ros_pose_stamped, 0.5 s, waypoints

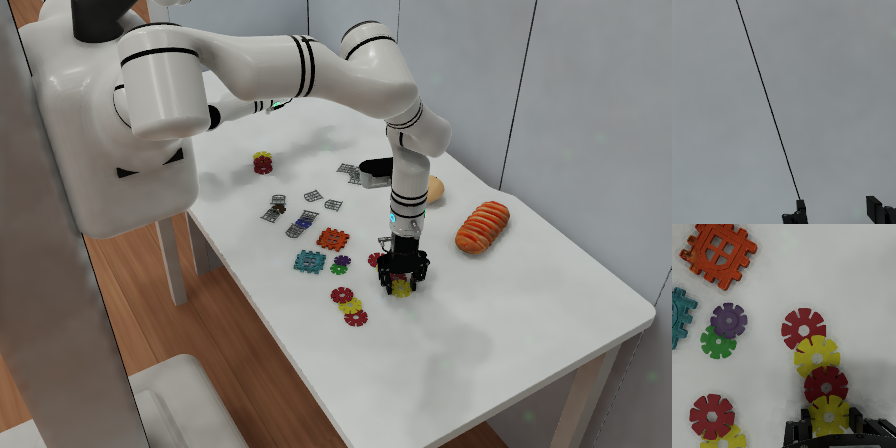R 367 -205 13, 0 0 -100, 94 -35 0, 39. L 528 289 167, 99 11 -1, 10 -96 -26, 59. Camera -185 -890 909, 39 65 -65, 86 -52 0
right_pose: {position: {x: 0.3665, y: -0.2049, z: 0.0130}, orientation: {x: 0.821, y: 0.571, z: 0.000, w: 0.000}}
right_gripper: {position: 0.0392}
left_pose: {position: {x: 0.5276, y: 0.2892, z: 0.1667}, orientation: {x: -0.708, y: 0.055, z: -0.692, w: 0.129}}
left_gripper: {position: 0.0586}

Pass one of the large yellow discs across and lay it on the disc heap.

right_pose: {position: {x: 0.3643, y: -0.2002, z: 0.0405}, orientation: {x: 0.831, y: 0.556, z: 0.002, w: -0.038}}
right_gripper: {position: 0.0319}
left_pose: {position: {x: 0.5060, y: 0.2687, z: 0.1750}, orientation: {x: -0.710, y: 0.101, z: -0.693, w: 0.069}}
left_gripper: {position: 0.0568}
